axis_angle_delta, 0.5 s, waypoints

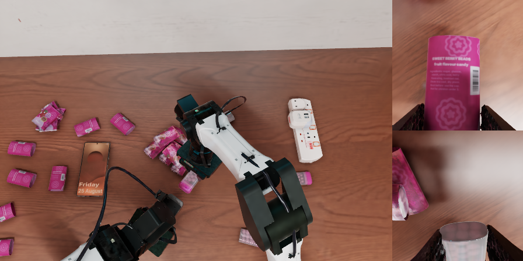R 316 -54 73, -20 13 -97, -64 -77 3, 34. L 191 37 74, 39 -27 -88, -61 -79 -2, 42. Camera 53 -43 920, 42 -2 -91, -3 -100 0

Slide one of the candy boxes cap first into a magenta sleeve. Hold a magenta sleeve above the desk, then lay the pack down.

right position: -1.4 0.7 0.0; rotation: 0.11 0.33 0.94 0.4; gripper: 3.1
left position: 0.1 -0.2 0.0; rotation: 0.20 -0.98 0.08 2.6; gripper: 3.6
